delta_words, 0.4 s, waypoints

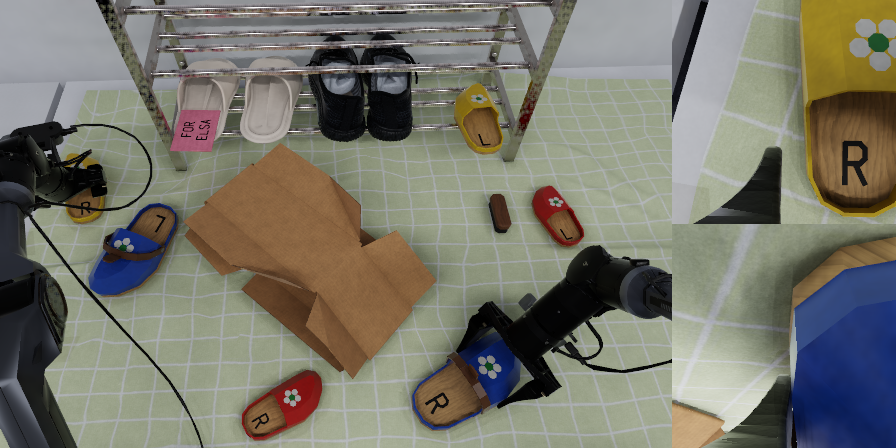R 220 753 222, -53 79 -32, 50 -2 -87, 87. L -459 725 528, -14 91 40, 96 1 29, 86. Camera 777, 0 84 54, 100 0 0

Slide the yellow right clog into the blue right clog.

R right 2 down 3 away 3 cw 1 tipright 1 close 41 L right 1 down 34 away 8 cw 1 tipright 1 close 1
